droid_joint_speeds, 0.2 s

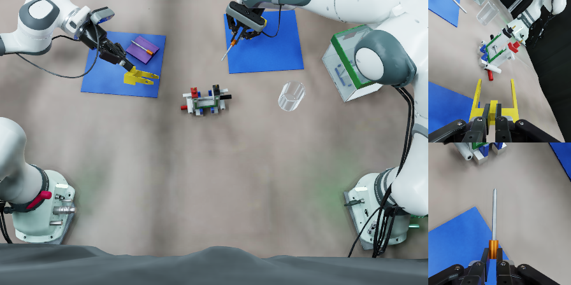R joints 33 41 1 -91 28 128 -139, 527 -77 78, -23 31 -92, 48 86 17, 12. L joints 61 74 -68 -123 10 119 58, 400 275 110, -53 -76 -37, -68 13 72, 10. Camera -172 1 1146, 29 0 -96, 1 -100 1

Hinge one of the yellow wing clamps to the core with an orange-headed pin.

[0.08, 0.15, 0.13, 0.27, -0.12, -0.12, -0.20, 1.00, -0.13, -0.08, 0.06, 0.08, -0.15, -0.11, -0.37, 1.00]
